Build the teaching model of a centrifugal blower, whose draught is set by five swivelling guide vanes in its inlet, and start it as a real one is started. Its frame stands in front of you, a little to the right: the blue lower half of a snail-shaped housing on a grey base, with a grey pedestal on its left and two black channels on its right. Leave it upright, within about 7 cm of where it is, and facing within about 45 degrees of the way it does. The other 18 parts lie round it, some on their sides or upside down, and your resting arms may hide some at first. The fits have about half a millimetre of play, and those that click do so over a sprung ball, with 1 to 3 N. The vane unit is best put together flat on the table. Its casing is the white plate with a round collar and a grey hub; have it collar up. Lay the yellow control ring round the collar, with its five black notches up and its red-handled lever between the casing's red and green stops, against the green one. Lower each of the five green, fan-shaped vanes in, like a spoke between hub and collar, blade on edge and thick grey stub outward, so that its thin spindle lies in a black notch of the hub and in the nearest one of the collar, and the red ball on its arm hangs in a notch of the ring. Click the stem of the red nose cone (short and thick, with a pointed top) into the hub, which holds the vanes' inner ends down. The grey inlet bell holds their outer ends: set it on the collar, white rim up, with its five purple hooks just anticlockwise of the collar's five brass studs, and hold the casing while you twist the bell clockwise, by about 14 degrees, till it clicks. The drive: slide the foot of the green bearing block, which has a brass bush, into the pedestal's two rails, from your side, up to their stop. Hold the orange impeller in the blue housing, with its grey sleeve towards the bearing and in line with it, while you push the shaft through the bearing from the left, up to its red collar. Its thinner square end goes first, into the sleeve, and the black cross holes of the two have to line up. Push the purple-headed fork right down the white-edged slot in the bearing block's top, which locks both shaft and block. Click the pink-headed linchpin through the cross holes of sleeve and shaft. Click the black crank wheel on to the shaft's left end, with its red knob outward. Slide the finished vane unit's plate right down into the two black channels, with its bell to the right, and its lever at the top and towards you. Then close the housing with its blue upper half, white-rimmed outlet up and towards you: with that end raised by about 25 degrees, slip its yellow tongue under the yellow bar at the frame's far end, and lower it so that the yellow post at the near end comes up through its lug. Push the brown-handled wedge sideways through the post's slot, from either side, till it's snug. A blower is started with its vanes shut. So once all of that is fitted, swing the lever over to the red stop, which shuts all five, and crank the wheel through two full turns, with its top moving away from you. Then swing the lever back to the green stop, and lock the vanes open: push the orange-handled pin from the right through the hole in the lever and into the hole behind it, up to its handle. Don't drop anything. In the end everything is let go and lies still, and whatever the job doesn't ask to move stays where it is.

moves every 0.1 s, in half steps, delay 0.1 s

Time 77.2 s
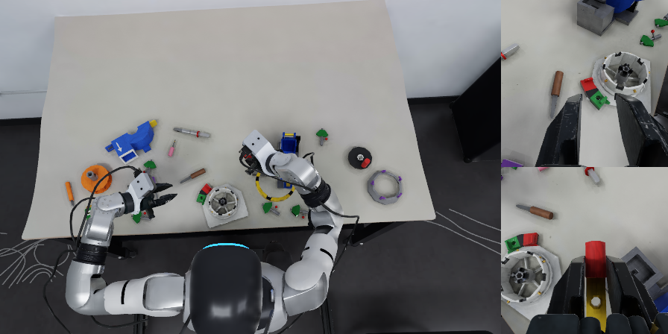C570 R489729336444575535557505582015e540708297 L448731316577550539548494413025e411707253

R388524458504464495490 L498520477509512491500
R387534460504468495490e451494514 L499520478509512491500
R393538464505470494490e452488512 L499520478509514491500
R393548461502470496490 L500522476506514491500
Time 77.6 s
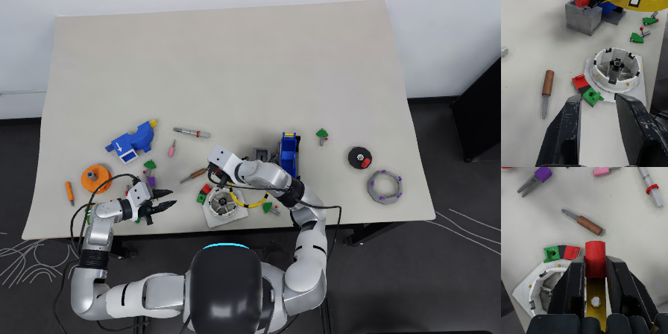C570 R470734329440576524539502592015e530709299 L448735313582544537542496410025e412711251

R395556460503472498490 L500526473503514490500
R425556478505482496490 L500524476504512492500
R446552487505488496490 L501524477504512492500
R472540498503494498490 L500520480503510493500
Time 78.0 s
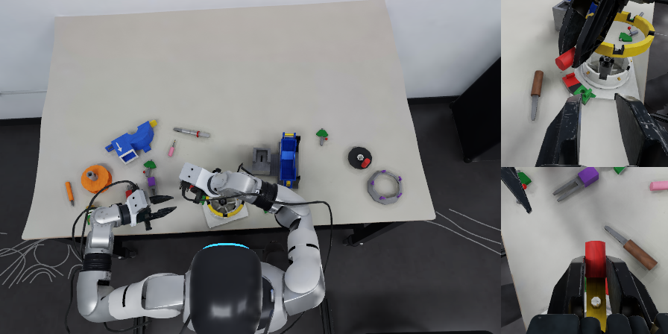C570 R457743323439577518529500596015e523709299 L447738310586538533537497407025e413714250

R484532502 L502518482501510494500e502502499
R492524503 L502512486502508496500e497496500
R495520504 L503508488502506496500
R495508504 L504502492
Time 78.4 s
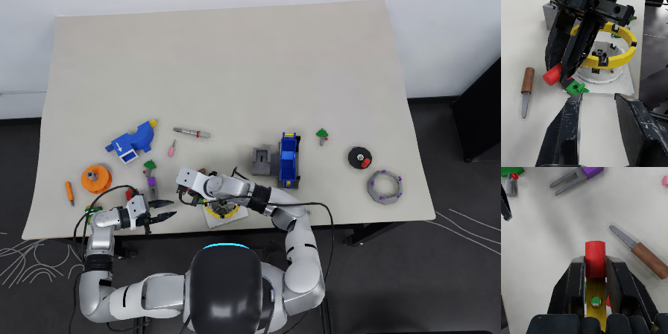C570 R456749324439578518528499596015e521711298 L447740308588536531534498406025e414715250

R497502502 L503500493
R496498501 L504500495
R496498501 L504500495
R496498501 L504500495
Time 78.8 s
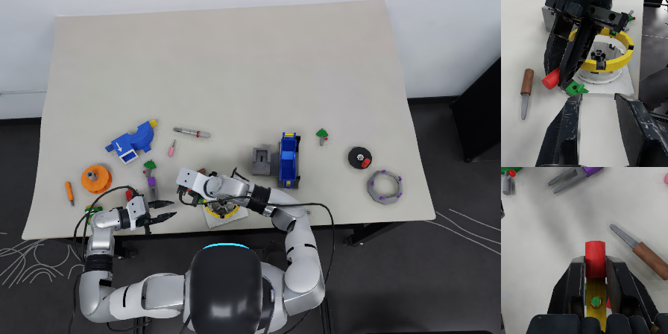C570 R456749324439577518528499596015e521711298 L447741308588535531533498406025e414715250

R498498501 L502500496
R498496501 L502500496
hold
hold
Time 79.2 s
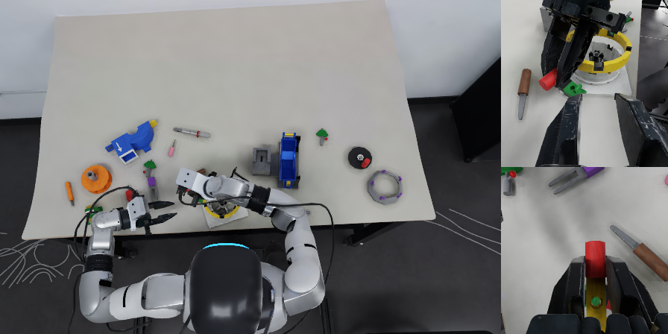C570 R455749324439577518528499596015e521711298 L447741307589535530533497406025e414715250

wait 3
R500506500
R500512500
R500514500
R502520499
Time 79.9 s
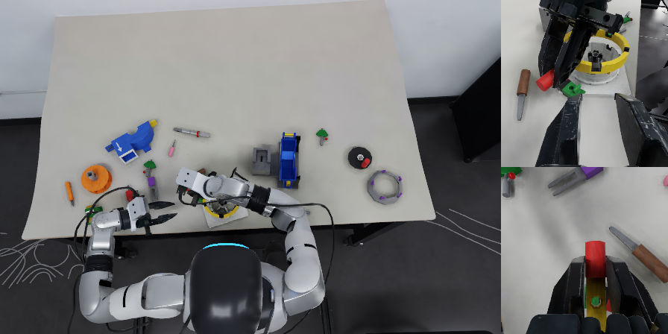C570 R455750324439577519528499596015e521712298 L448741307589535530533497406025e414715249

R500520497
R500520497
R500518497
R502520499
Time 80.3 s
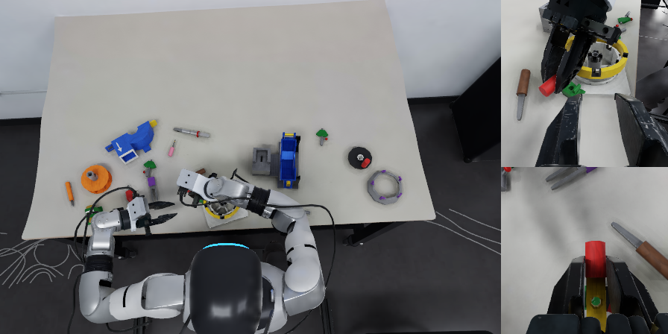C570 R455753324439577518528499596015e521713297 L448741307589535530533497406025e414715249

R502518499
R502520499
R500520497
R500520497
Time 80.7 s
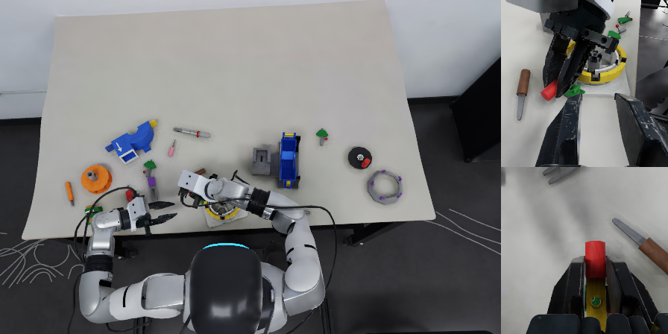C570 R455755324439577519528499596015e521714297 L447741307589535530533497406025e414715249

R499520496497498500490
R500520493497494500490
R500518493497494500490
R501512494
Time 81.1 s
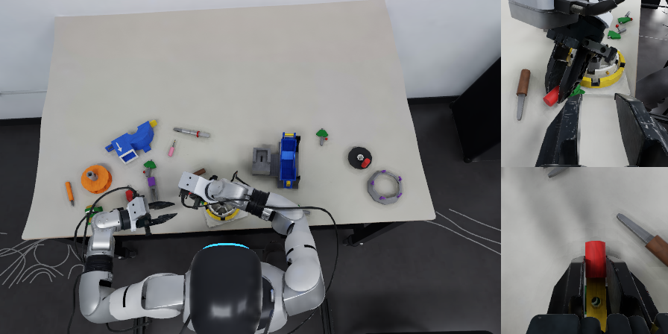C570 R455758323438577516526500597015e521714296 L447741307589535530533497406025e414715249

R502508499
R502506499
R502506499
R502506499
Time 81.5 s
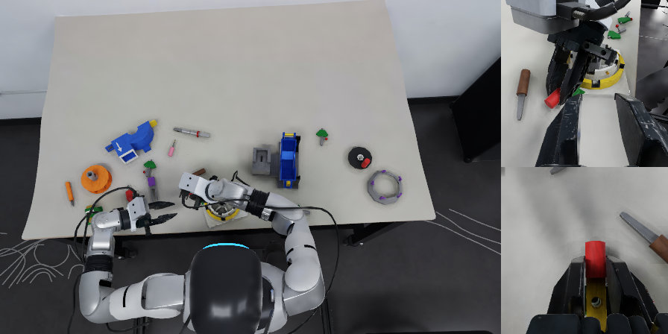C570 R455758323438577516525500597015e521714296 L448741307589535530533497406025e414715249

R502504499
R502504499
R502504499
R502504499
R500500500
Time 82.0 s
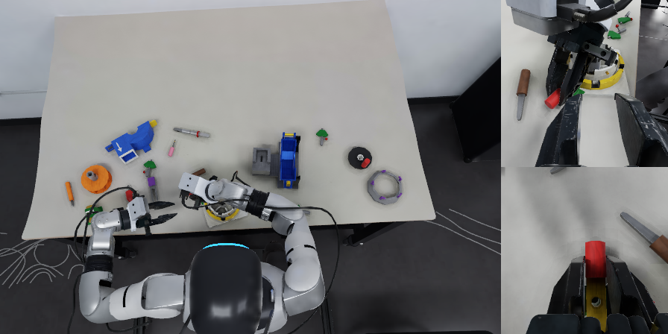C570 R455758323438577516525500597015e521715296 L448741307589535530533497406025e414715249

hold
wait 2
R500500500500500500514 L500500500500500500506
R500500500500500500510 L500500500500500500506
R500500500500500500507
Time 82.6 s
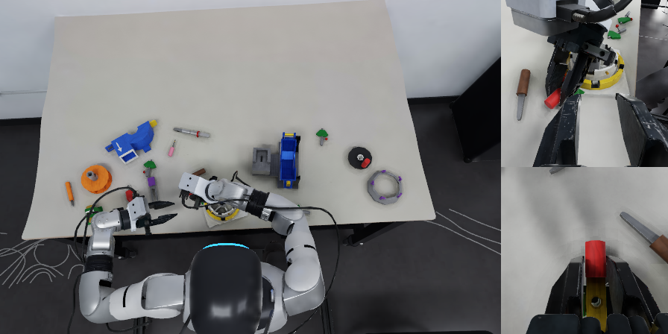C570 R455759323438577516525501597025e521715296 L447741307589535530533497406030e414715250

hold
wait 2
R506490498 L492504499498506514500
R512482496 L484508499497510530500
R520470493 L475514496495516548500
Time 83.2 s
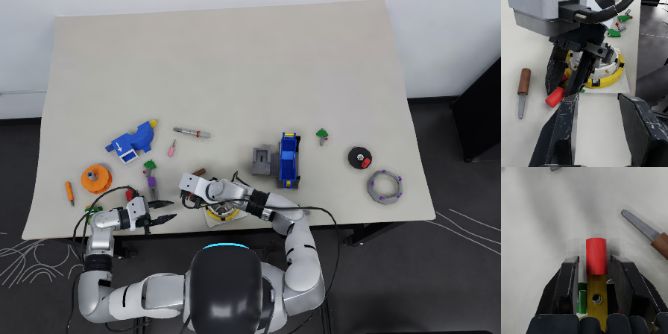C570 R456758323438577515525500597025e522714296 L446741307587542527530499405030e413712250

R523466491 L471518494497518557500
R534456493500502507500 L464518494496520567500
R544452493503504510500 L460520497497520571500
R556442496506508518500 L458522496496520572500
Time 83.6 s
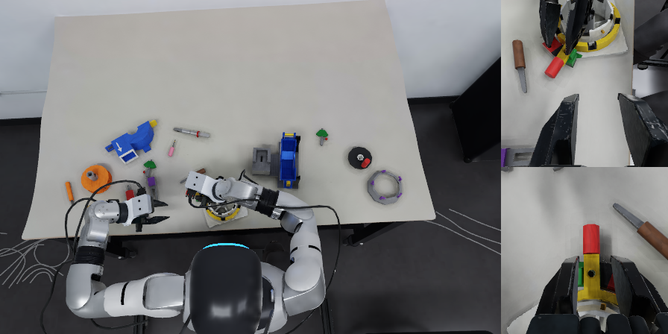C570 R464751323437575518527500596025e532714296 L440743306564575514514507401030e410703254

R563434499506508523500 L456522494496520572500
R567426501509510526500 L454522494495520575500e499454526
R571424506510512527500 L452522495496520577500
R567424504511510529500 L451524494495520575500
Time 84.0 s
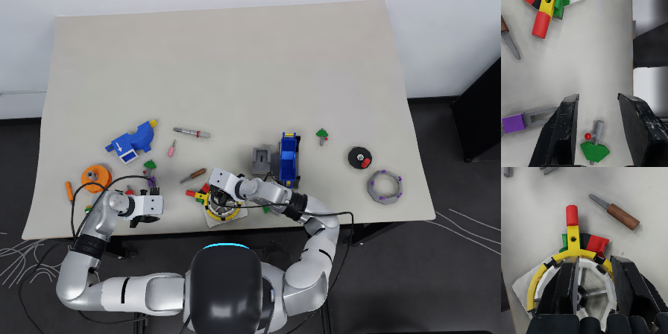C570 R477742324431568525534500594025e545714292 L434744306532594508498509400030e409697258

R570422508511512529500 L449526490493520576500
R561424505511508529500 L453526492494514564500
R556432506509508526500 L460528497496510550500
R545440507509506523500 L472530498498504531500
